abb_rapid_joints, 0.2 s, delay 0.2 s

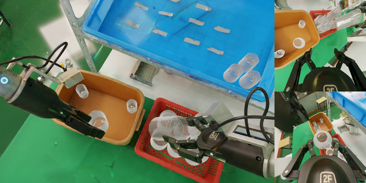R joints 134 -37 -111 81 -31 -56 33, 413 -47 283, 14 77 -63, 91 -35 -22, 65. L joints -133 27 98 -76 49 81 -81, 352 156 243, 5 -65 -76, -37 -72 59, 90. Camera 248 -7 886, 36 13 -92, 35 -94 0
T_ROB_R: MoveAbsJ [133.9,-36.7,-110.6,81.4,-31.3,-55.6,32.6], vmax, fine, tool0;
T_ROB_R: g_MoveTo 65.1;
T_ROB_L: MoveAbsJ [-132.8,27.3,97.8,-75.9,48.5,81.1,-80.5], vmax, fine, tool0;
T_ROB_L: g_MoveTo 89.8;

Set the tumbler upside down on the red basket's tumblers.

T_ROB_R: MoveAbsJ [143.6,-51.7,-117.9,79.7,-42.7,-52.5,51.8], vmax, fine, tool0;
T_ROB_R: g_MoveTo 24.4;
T_ROB_L: MoveAbsJ [-139.2,41.5,103.8,-80.4,62.3,79.4,-98.0], vmax, fine, tool0;
T_ROB_L: g_MoveTo 90.4;
